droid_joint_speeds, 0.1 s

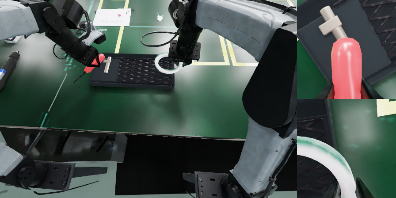R joints 22 121 103 -64 5 28, 418 -158 89, 17 -2 -99, -11 -99 0, 18. L joints -15 110 88 -52 5 13, 404 181 95, 23 -16 -96, -50 -87 3, 25. Camera 45 -69 521, 44 6 -90, 6 -100 -3

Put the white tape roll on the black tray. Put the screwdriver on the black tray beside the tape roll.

[0.12, 0.22, 0.32, -0.10, 0.01, 0.11, 0.97, -0.16, 0.22, 0.30, -0.07, -0.01, 0.01, 0.86]
